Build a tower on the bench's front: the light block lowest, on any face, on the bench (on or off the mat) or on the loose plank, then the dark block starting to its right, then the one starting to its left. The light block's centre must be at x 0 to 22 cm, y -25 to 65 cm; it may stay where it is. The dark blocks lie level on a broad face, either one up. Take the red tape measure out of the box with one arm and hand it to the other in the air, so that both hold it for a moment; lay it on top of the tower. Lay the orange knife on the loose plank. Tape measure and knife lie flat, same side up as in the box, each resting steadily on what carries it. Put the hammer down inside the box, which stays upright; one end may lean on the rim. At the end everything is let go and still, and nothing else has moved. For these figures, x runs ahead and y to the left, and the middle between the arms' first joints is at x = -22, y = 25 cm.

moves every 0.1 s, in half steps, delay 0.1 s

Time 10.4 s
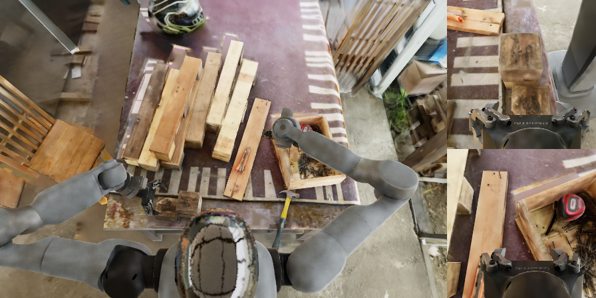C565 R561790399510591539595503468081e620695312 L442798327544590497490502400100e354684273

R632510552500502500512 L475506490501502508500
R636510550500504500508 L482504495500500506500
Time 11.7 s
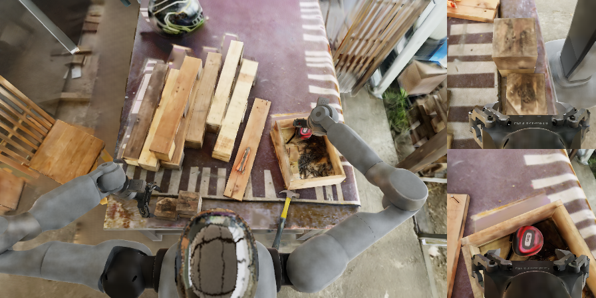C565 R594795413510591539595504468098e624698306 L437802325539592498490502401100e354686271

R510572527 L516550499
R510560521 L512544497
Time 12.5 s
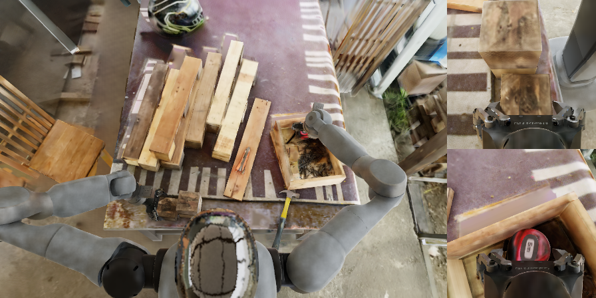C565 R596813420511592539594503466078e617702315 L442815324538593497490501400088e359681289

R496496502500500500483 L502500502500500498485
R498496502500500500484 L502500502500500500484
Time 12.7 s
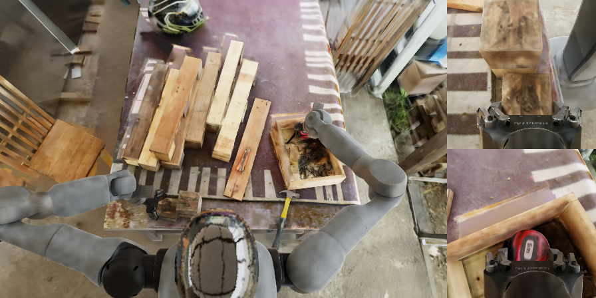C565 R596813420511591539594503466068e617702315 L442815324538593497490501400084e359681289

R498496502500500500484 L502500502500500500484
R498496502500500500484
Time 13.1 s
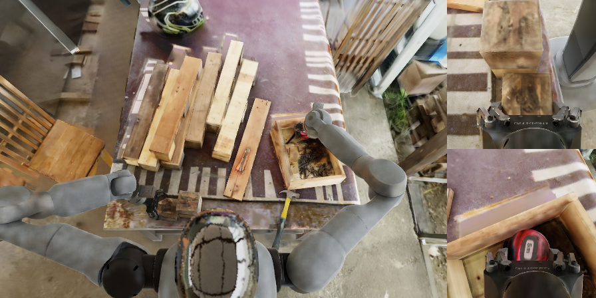C565 R596812419511592539594503466068e617702314 L442814324538593497490501400084e359681288

R499458490 L494422502
R499454492 L498406500e472546396
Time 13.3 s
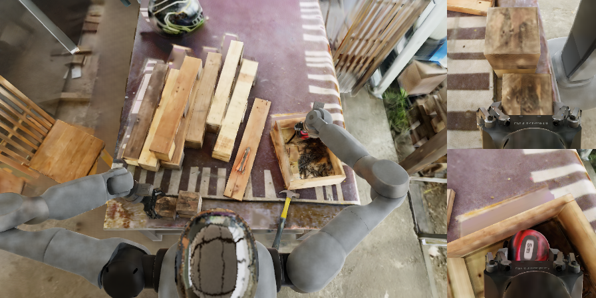C565 R596809418512592538594502466068e618700313 L440808324537593497490500400084e357682281

R498440496 L502402502e476578394
R498430498e511462485 L504404504
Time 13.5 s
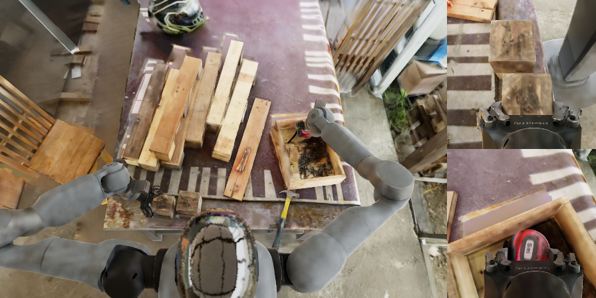C565 R596805417512592538594502466068e620698312 L439799324537593496490500400084e354687271

R496420502e509458487 L515396507504498498490
R500418500 L523390508e500540476
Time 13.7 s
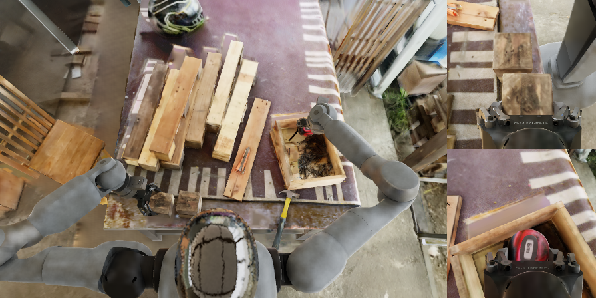C565 R596798417511592538594503466068e621695310 L439789324537593496491500400084e353695264

R496420496 L547430508
R489420493 L569474509
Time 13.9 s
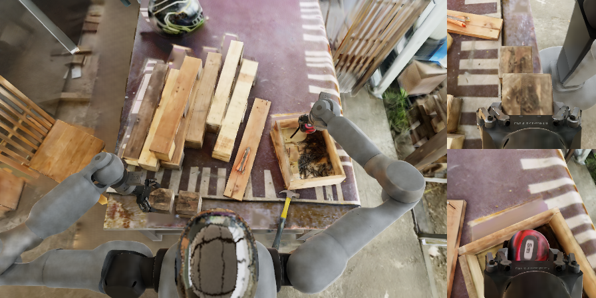C565 R596790416512592538594502466068e622691309 L443779325539592498492501400084e353694264

R475436486 L580502500500500504490e539356609
R466454479 L598506500e552398624
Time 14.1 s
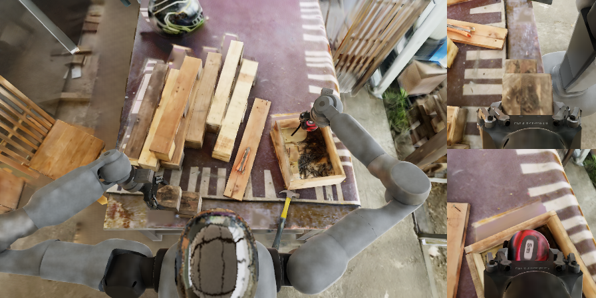C565 R595783415512592538594502466068e623689307 L451777327539592499493502400084e355679273

R466476477 L586506497
R473484482e503480492 L564506499
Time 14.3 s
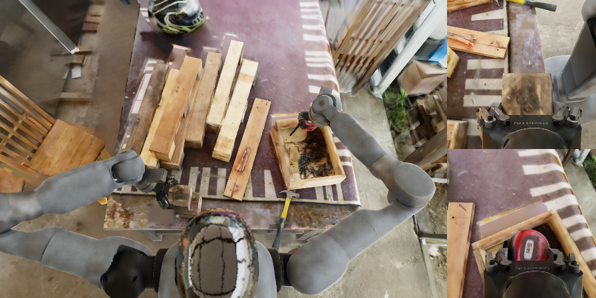C565 R592779413512592538594502466068e623688306 L461778327539592499493502400084e360669284

R485490491e502482496 L532502500
R496494498 L508500499e511486513
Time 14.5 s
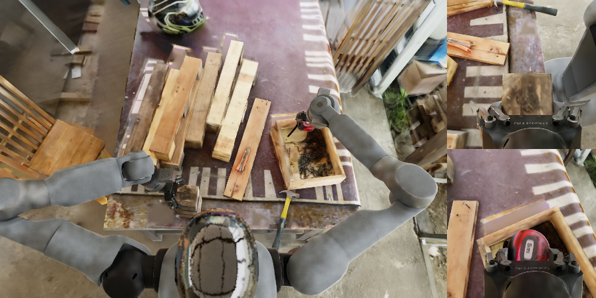C565 R590778411511592539594503466068e624686306 L466778327538592499493502400084e364666291

Le506488504
hold
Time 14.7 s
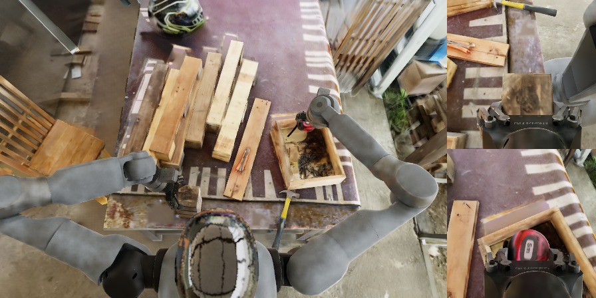C565 R589778411512592539594502466068e623685305 L467778327538592499492502400084e365665292

hold
hold
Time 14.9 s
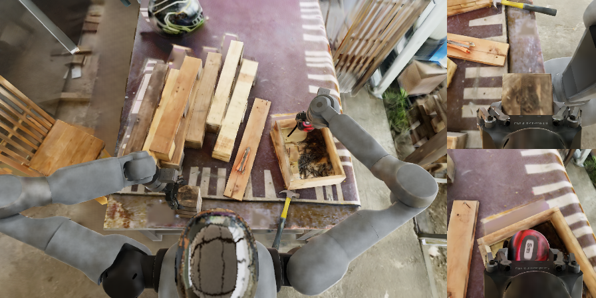C565 R589778411511592539594502466068e623685305 L467778327538592499492502400084e365664292

L500510502
L500522502498498500490
L498526500
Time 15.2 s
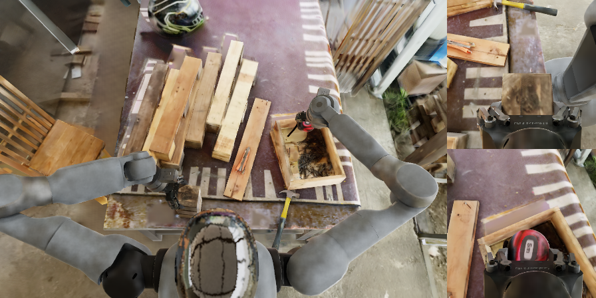C565 R589778411511592539594503466068e623685305 L467779327538592499493502400084e365664293

L498522500e517482517
L500514500500500500519e515480511
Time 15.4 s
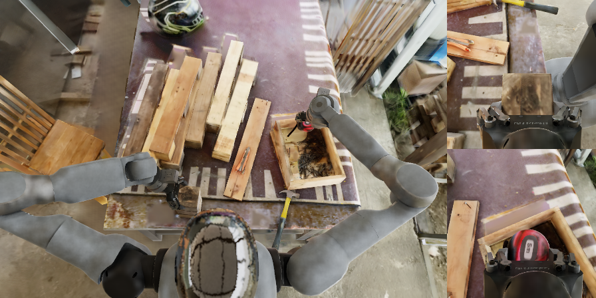C565 R589777411511592539594503466068e623685305 L467782327538592498493501400084e366664295

L496504500500500500519
L498500502500500500515
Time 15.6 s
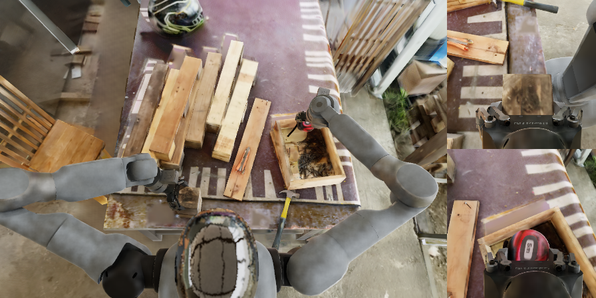C565 R589777411511592539594503466068e623685305 L467783327538592498493501400092e368663296

L498502500500500500505
hold
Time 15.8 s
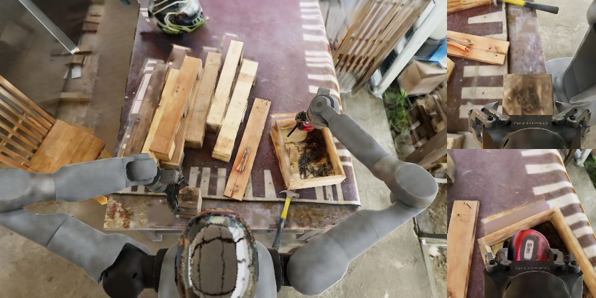C565 R589777411511592539594503466068e623685305 L467783327539592498493501400101e367663296

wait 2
R473492484500494506490 L488480501
R443482468501488510490 L476456502
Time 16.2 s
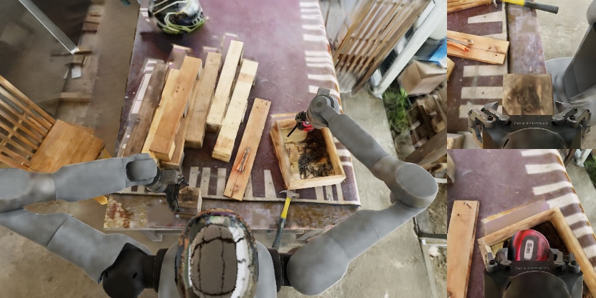C565 R588777411510592539594503467068e624685305 L467782327538592498493501400101e367662295

R412472449501480514490e516488471 L490434523500496494500
R393466438501476518490 L507424536499492486500e491486463
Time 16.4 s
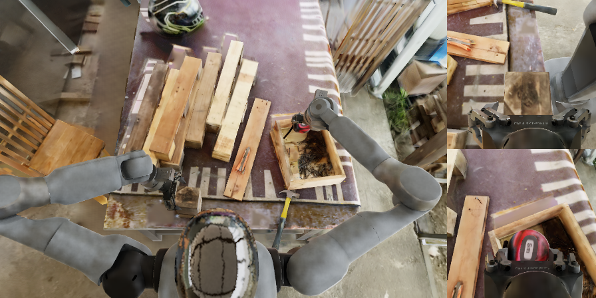C565 R581775407504592540596508472068e625685303 L465777327539592498493500400101e365662290

R384468431500474520490 L543438563500488474500e502492498
R384472431500474520490 L570458573500486468500
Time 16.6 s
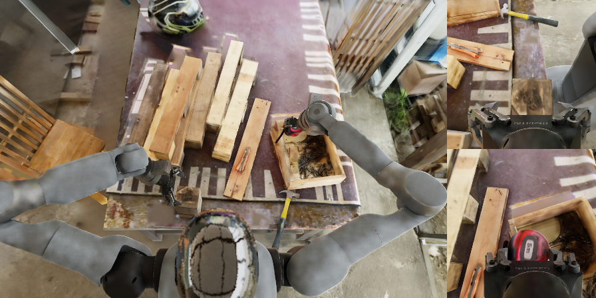C565 R569771401494592540597515480068e626684300 L467769332546589498496500400101e365661288

R382476431502474520490 L576468576498486468500
R382482429502474520490 L578468578498488468500
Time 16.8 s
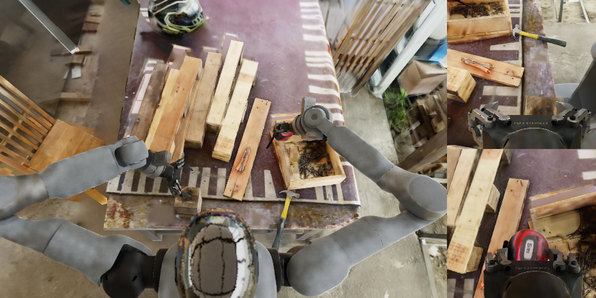C565 R557768394484591539597522489068e628684297 L476765339557582500501499400101e366662291

R380490427500474520490 L578468578498486468500
R380496427500474520490 L578468578497486466500
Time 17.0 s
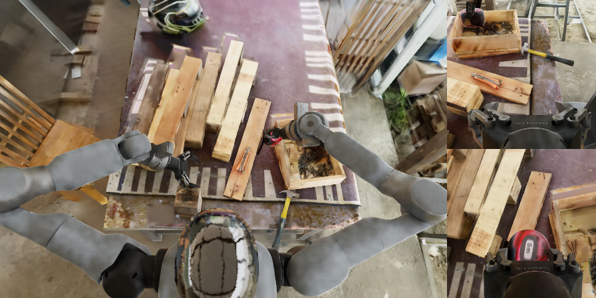C565 R544766387474589538596529499068e628684296 L485761347566575502506497400101e368663297

R382504427499476518490e499524508 L576470572498488468500
R384506427499476518490e495524516 L572472571498488470500
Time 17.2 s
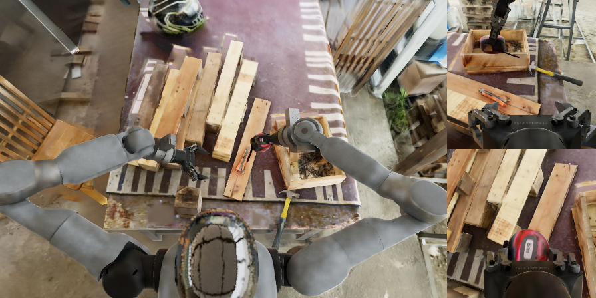C565 R531765380464586535593536507068e628685297 L493757354575566505510495401101e370665303

R405504439499480516490 L556476556498490478500e515528539
R432504455499484510490 L539484541499492484500e510526527
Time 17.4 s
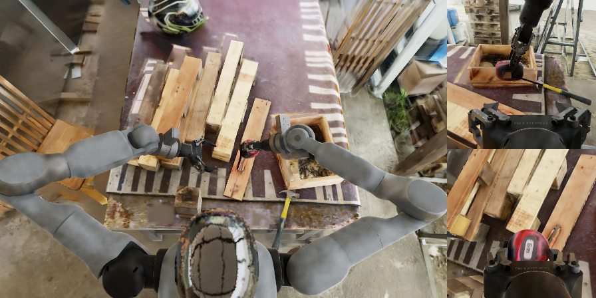C565 R520765373456584532590542514068e628688298 L500754361581558507514493401101e372668307

R466504479498492506490 L522490522499496490500
R489504491 L507498508
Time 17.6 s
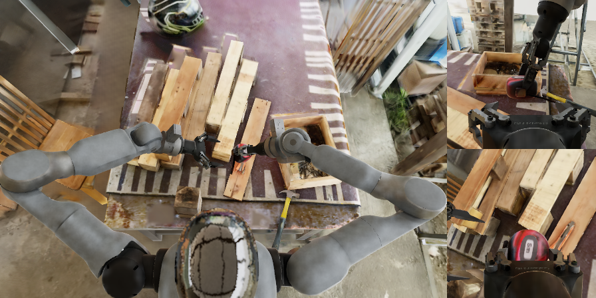C565 R514765369451582529587545518068e627688299 L504752364584554509516492402101e373670310

R502504500
R504504502
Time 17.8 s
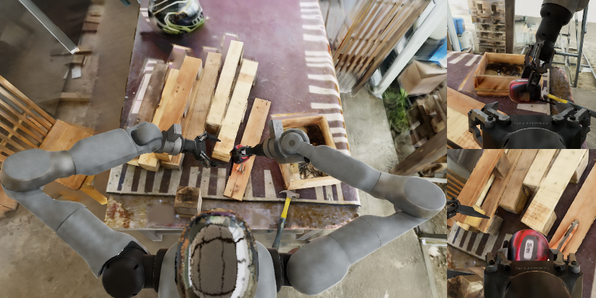C565 R513765368451582529587546519068e627688300 L504752365584553509516492402101e373670310

R504504500
R504502500
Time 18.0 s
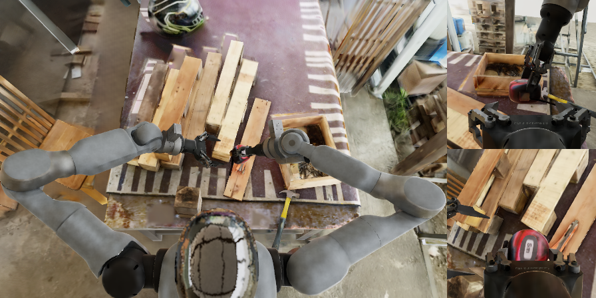C565 R513766368451582529587546519068e627688300 L504752365584553509516492402101e374670310

hold
hold
